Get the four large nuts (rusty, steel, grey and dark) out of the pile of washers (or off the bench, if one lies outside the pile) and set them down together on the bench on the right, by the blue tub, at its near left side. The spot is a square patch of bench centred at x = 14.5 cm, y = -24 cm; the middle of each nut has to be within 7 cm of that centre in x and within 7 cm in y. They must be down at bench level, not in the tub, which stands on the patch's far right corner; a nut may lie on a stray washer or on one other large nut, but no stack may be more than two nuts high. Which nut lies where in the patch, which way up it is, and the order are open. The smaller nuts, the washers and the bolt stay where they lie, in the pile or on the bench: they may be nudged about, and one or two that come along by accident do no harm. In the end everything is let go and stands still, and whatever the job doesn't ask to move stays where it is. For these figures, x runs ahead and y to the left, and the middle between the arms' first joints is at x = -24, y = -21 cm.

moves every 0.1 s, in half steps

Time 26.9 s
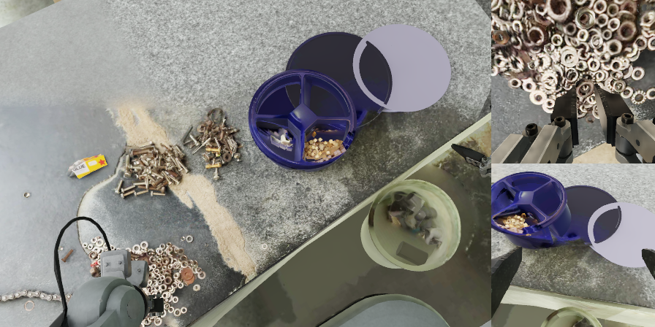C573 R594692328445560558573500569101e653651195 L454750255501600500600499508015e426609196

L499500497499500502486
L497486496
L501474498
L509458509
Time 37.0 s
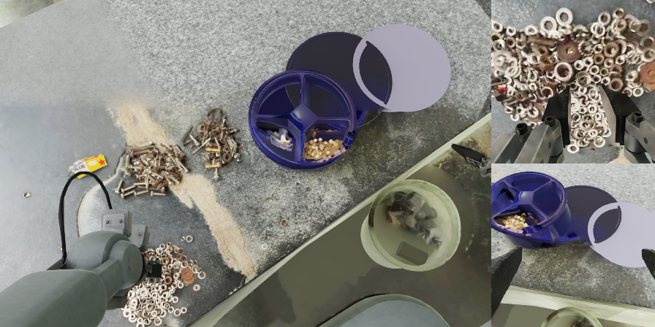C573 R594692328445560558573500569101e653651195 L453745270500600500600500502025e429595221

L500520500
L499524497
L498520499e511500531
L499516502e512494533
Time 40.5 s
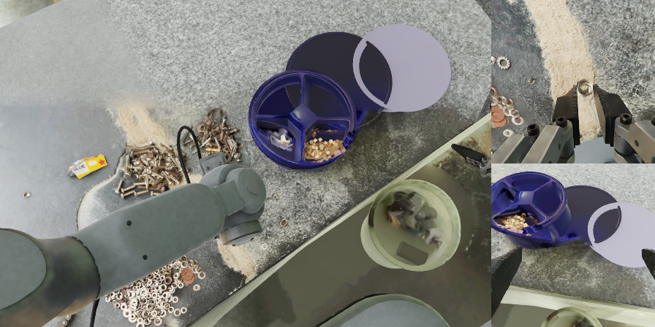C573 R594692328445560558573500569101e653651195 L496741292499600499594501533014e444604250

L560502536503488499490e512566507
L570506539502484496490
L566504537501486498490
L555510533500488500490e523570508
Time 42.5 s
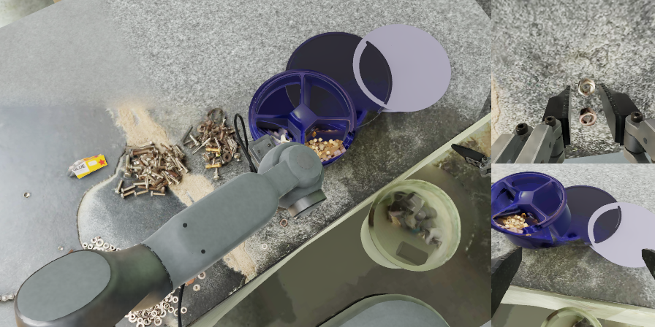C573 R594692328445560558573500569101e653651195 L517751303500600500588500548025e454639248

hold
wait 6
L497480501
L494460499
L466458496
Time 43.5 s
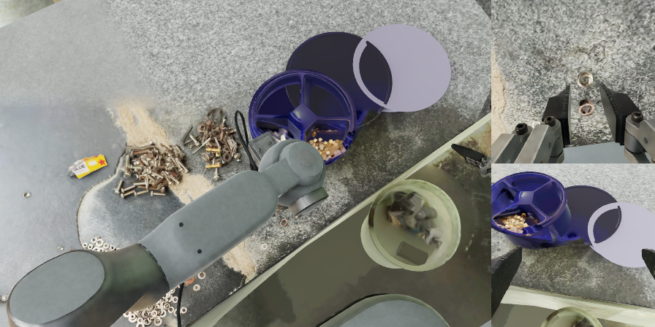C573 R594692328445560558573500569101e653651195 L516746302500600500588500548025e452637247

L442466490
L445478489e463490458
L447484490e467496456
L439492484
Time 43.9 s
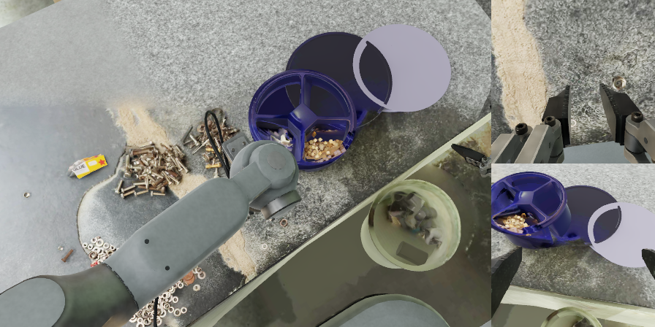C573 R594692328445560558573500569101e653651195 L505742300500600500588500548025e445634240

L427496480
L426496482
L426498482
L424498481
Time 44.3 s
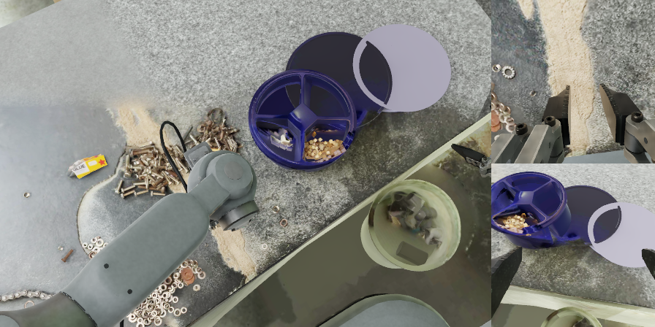C573 R594692328445560558573500569101e653651195 L491741296500600500588500548025e438630230

L426498482e474492446
L423500482e478494448
L429502481
L424500481
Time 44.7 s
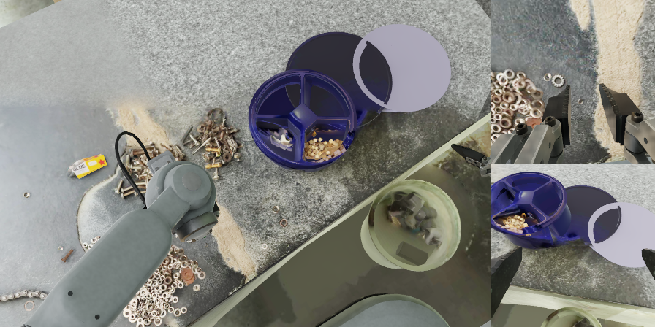C573 R594692328445560558573500569101e653651195 L476741292500600500588500548025e433628221

L423498482
L421500483
L422500481
L421500479
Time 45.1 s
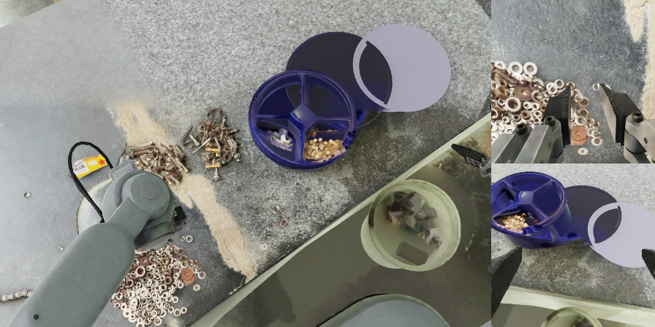C573 R594692328445560558573500569101e653651195 L462741289500600500588500548025e430624213

L423500480
L423500480e488470476
L420500481e490466481
L416500479
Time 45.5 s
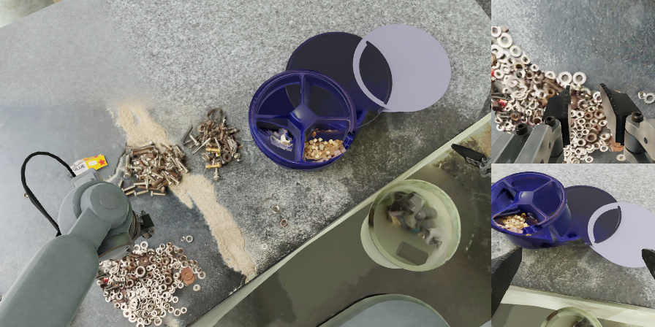C573 R594692328445560558573500569101e653651195 L448741286500600501588499548025e428620208

L419502478
L425502479
L433502481
L447500486e494458511
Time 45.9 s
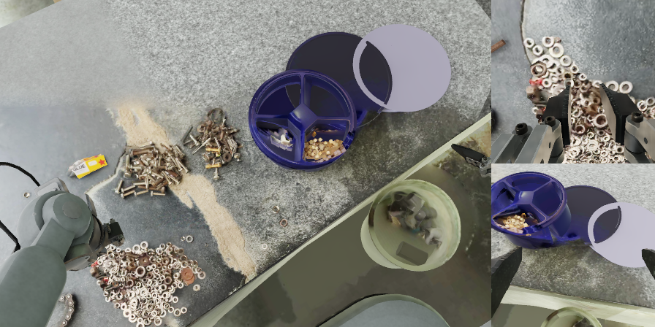C573 R594692328445560558573500569101e653651195 L435742282500600501588499548025e427616205

L456504488e496462516
L460506490
L469508490
L475508491
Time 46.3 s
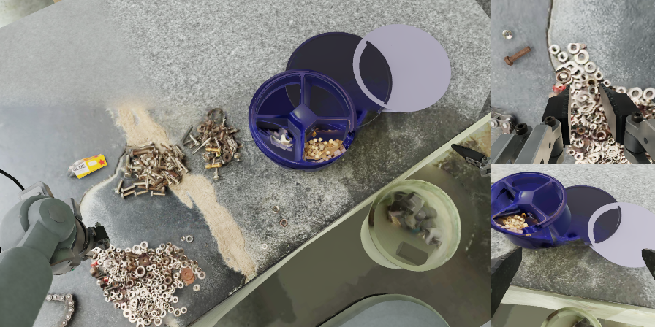C573 R594692328445560558573500569101e653651195 L429743281500600501588500548025e427612207

L480506492e500476518
L483506489e500470522
L479502493
L480504494
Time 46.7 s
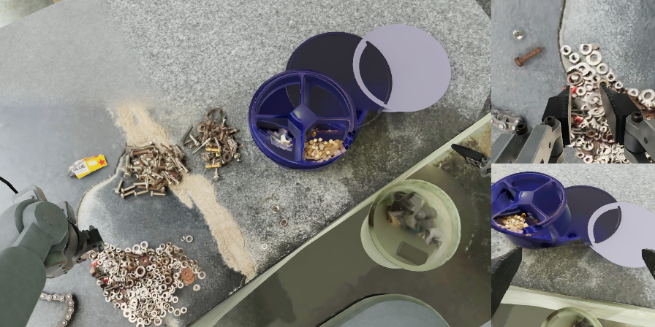C573 R594692328445560558573500569101e653651195 L426744280500600500588500548025e427609210

L484504496
L488504496e501476523
L494504495e501476523
L489498494
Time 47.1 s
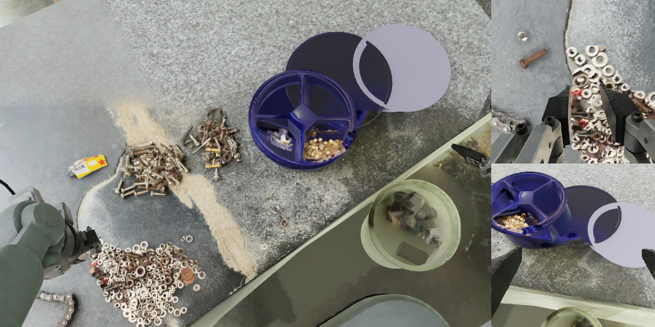C573 R594692328445560558573500569101e653651195 L425745280500600500588500548025e427606212

L492498498
L496498500
L496498500
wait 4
L500510500500510500500
L500522500498518499500
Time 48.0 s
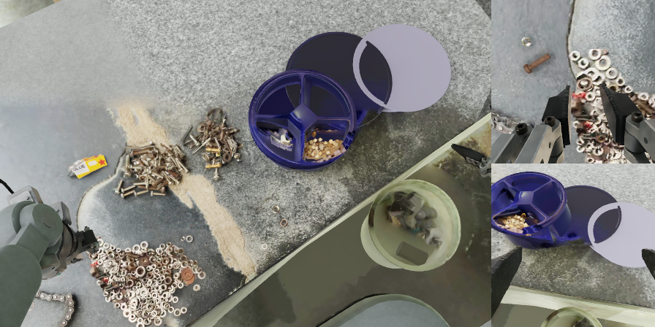C573 R594692328445560558573500569101e653651195 L424745280500600501590500544025e427606213

L502526496498522499500
L502522496500522500500e508486536
L501516494498512499500e508478540
L493510496
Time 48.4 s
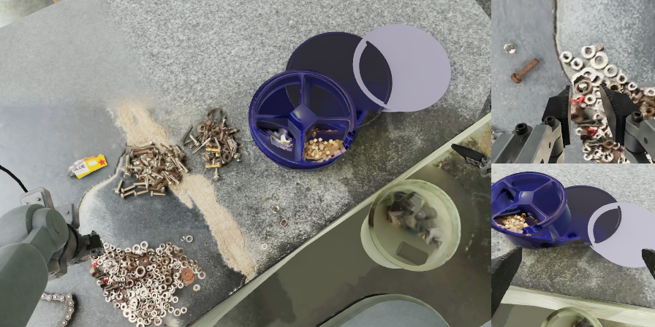C573 R594692328445560558573500569101e653651195 L425749279501600500594499534025e428605219

L494506499499500502475
L500502500502500501475
L503502499500500500485
L502502496500500500485e503496508
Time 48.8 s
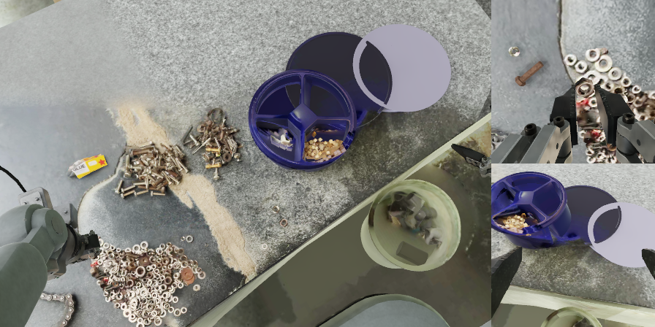C573 R594692328445560558573500569101e653651195 L424750280500600501594499534016e428604219

L501502498500500500485
L501488498
L503474499
L510458503
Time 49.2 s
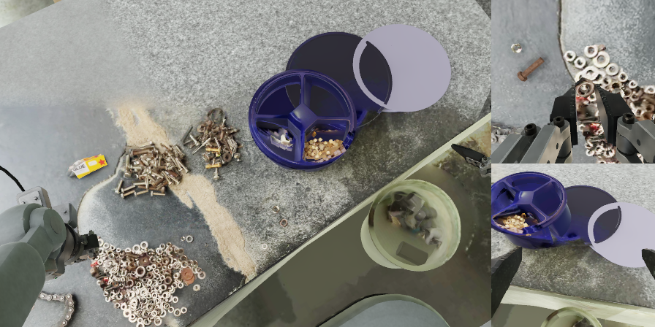C573 R594692328445560558573500569101e653651195 L425746279500600500594500534016e428602219

L518452505e504448509
L518470505e505458516
L504488502
hold
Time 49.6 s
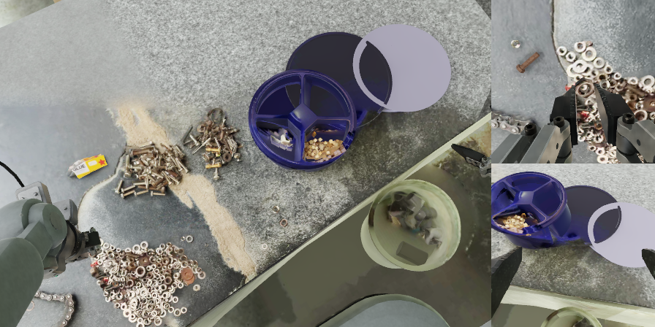C573 R594692328445560558573500569101e653651195 L427742280500600500594500534016e429596220

hold
hold
hold
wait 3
L529498504
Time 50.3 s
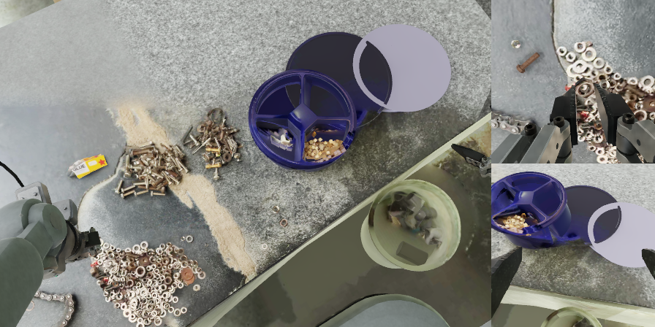C573 R594692328445560558573500569101e653651195 L427742280500600500594500534016e429596220

L559498508
L556498509
L556496509e512484533
L561498509e514482539
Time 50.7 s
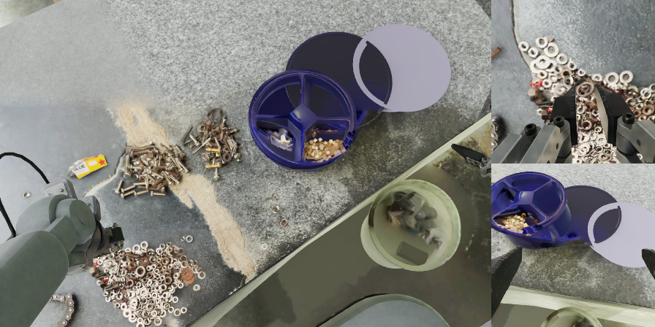C573 R594692328445560558573500569101e653651195 L439741282501600501594499535016e430594224

L573498507
L545500501
L548500507
L558500510
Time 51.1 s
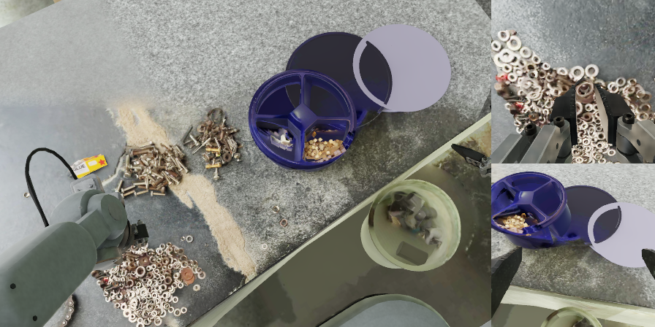C573 R594692328445560558573500569101e653651195 L449741283500600501594500535016e432593229

L580500511
L550502504
L550502504
L560502507e512508529
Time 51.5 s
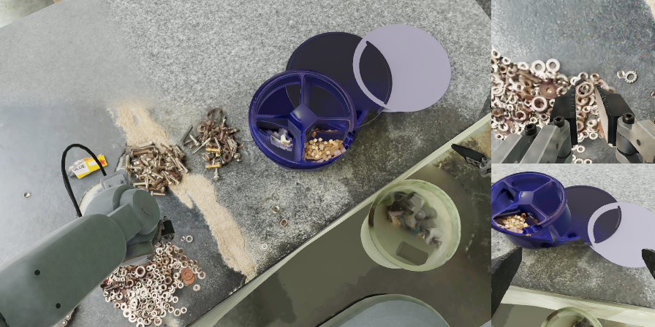C573 R594692328445560558573500569101e653651195 L461741285500600501594500535016e434594233

L581500509
L550502504
L547502505
L559502508
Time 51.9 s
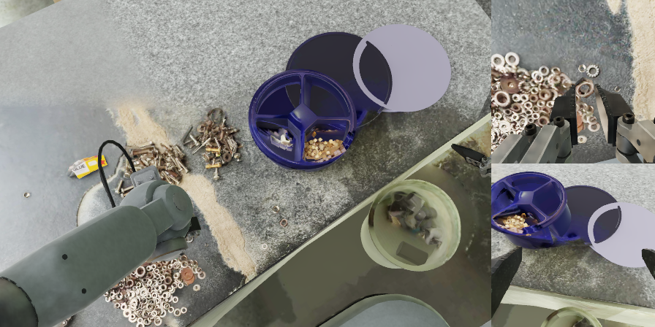C573 R594692328445560558573500569101e653651195 L472741287500600501594500535016e436596238

L580500511e509536518
L550500504e498536499
L552502505
L559502508
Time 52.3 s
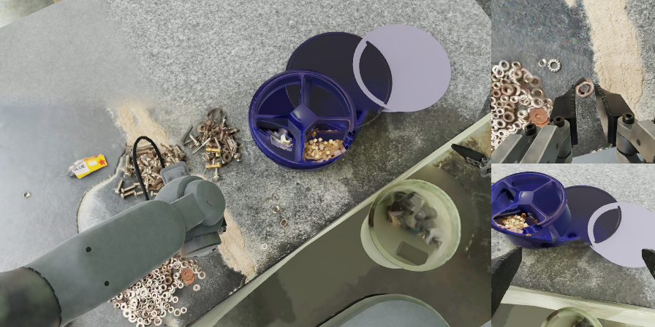C573 R594692328445560558573500569101e653651195 L483741288500600500594500534016e438601241

L580500511
L549500505e504538505
L547502505e501548498
L563506506
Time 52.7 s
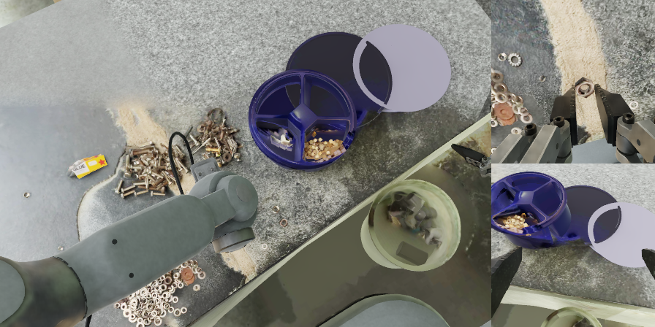C573 R594692328445560558573500569101e653651195 L494741290500600500594500534016e440607245

L580504511
L551502506e511540508
L540510505e509552500
L544516503
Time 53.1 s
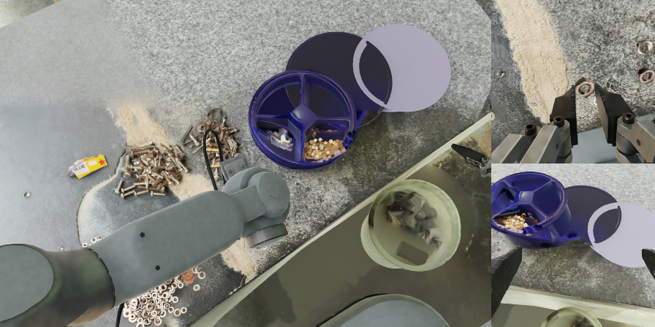C573 R594692328445560558573500569101e653651195 L505743291500600500594500534016e444615248

L548516507
L537514506
L524510506e509544496
L512514502e501546485
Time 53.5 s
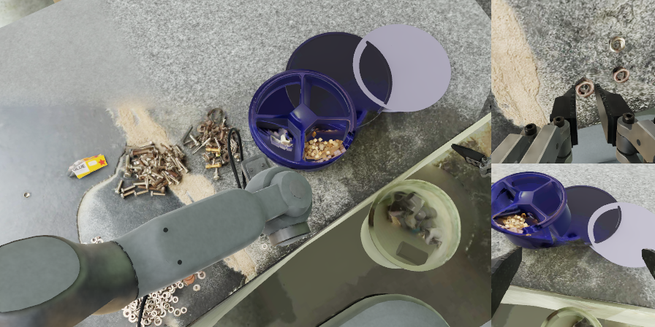C573 R594692328445560558573500569101e653651195 L512745292500600501594500533016e447621250

L507518499
L501518498
L500516500
L502516501e503528490
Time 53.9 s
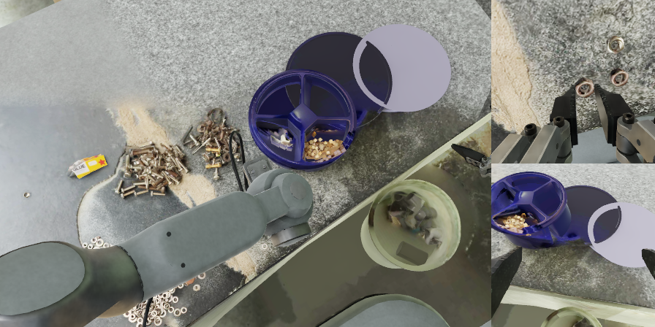C573 R594692328445560558573500569101e653651195 L513748292500600501594499533016e447625249

L500516500e502530488
L501514498
L498510499
L498506499499500502514
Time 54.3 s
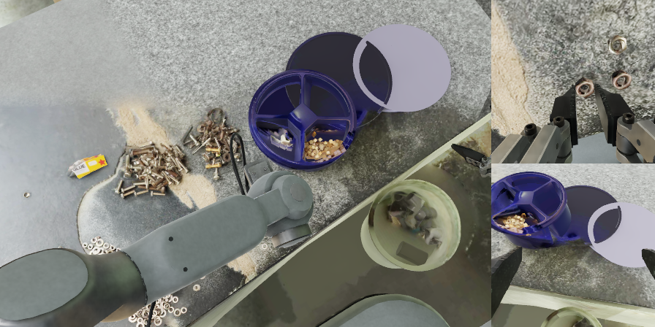C573 R594692328445560558573500569101e653651195 L513750292500600500594500534017e448628248

L500504500499500502510
L500502500500500500508
hold
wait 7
L497480501
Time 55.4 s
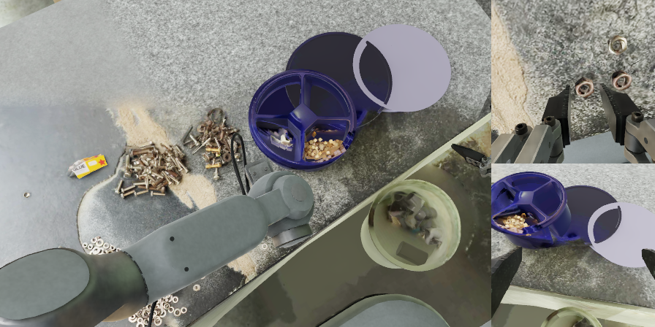C573 R594692328445560558573500569101e653651195 L513750292500600500594500534025e448628248

L497458501
L486436522504496502500
L475428539509490505500e479484480
L463442553511488506500e482496475
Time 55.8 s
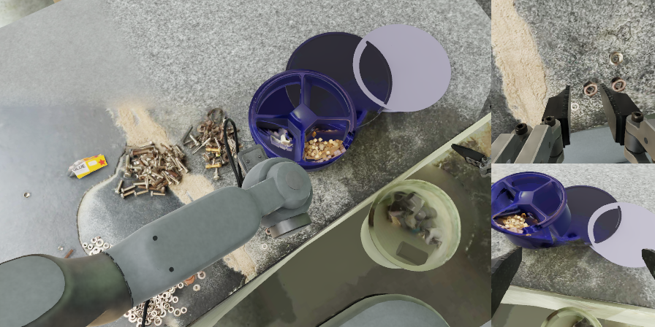C573 R594692328445560558573500569101e653651195 L509739297498600503592501538025e445624246

L466460552508490502500
L461470552508490502500
L452476556509490505500
L450480560507490504500e496506491
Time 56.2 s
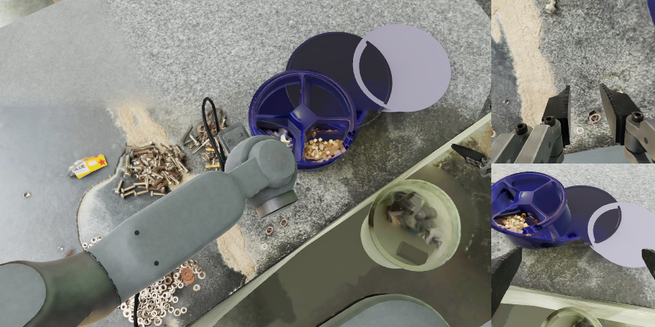C573 R594692328445560558573500569101e653651195 L501733307495600509590501544025e443623244

L452482561507490504500e497512492
L451488558507490504500
L456492554507492504500
L460494551507492504500
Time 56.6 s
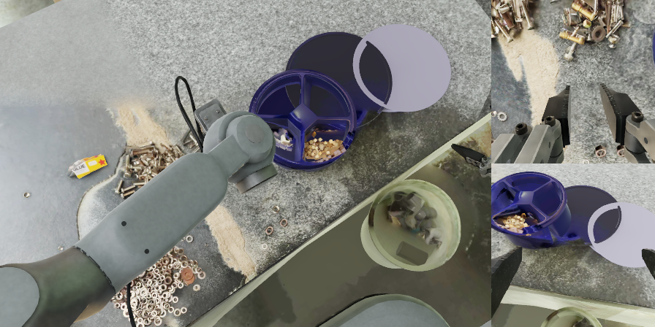C573 R594692328445560558573500569101e653651195 L492731318492599513587501550025e443624243

L472492540505494503500
L478494534504494502500e504512500
L481496531e504514500
L485500524502496501500
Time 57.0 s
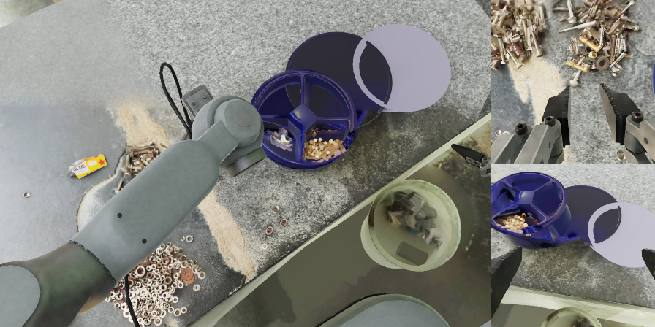C573 R594692328445560558573500569101e653651195 L487730324490598515585500553025e443625244

L488498519504496502500
L492498516
L493500512
L493500512502498501500
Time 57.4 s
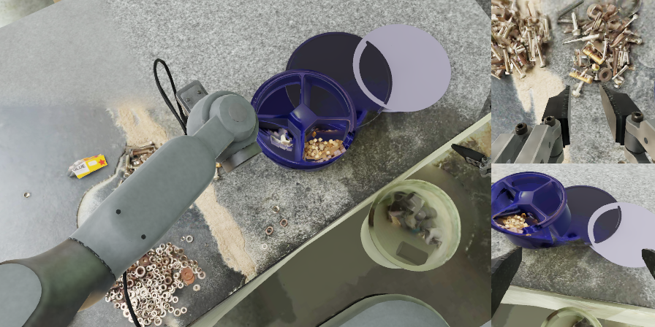C573 R594692328445560558573500569101e653651195 L484730327489598516584500554025e444625244

L495498513
L495498513502498501500
L496498512
L500498509
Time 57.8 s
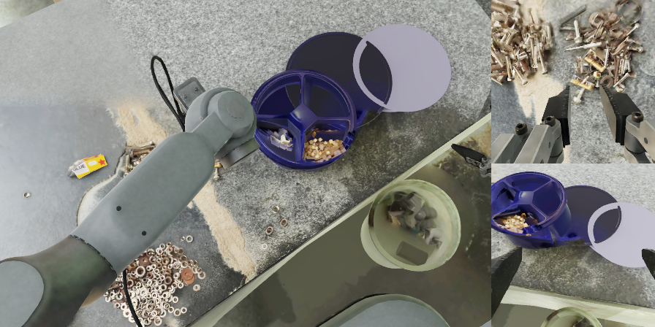C573 R594692328445560558573500569101e653651195 L483730329488598516583501556025e444625245

L502496505
L503496504
L503496504
L503498504
L503498504
hold
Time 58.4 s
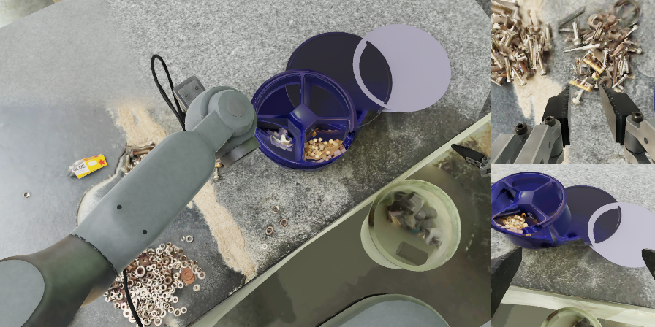C573 R594692328445560558573500569101e653651195 L483730329488598517583500555025e444625245

hold
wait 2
L471500494496506498500
L443502488493512496500
L414504487494510499500
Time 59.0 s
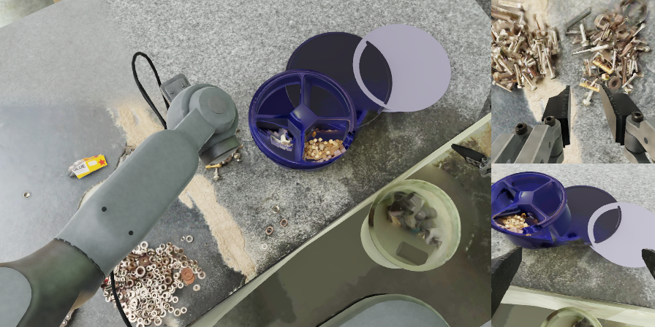C573 R594692328445560558573500569101e653651195 L477730328492599515587500550025e442623242

L415506485494510499500
L427506484494508499500
L426508486494508499500
L424510485494510499500
